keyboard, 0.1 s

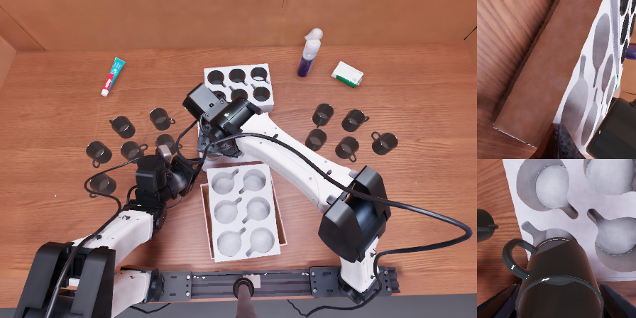R -56 663 271, -20 96 21, 97 23 -9, 50. L -106 729 247, 52 53 67, 34 -85 41, 0. Camera 795, 0 94 33, 100 0 0

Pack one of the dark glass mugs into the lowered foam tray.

R> d1 f2 x13 L> w1
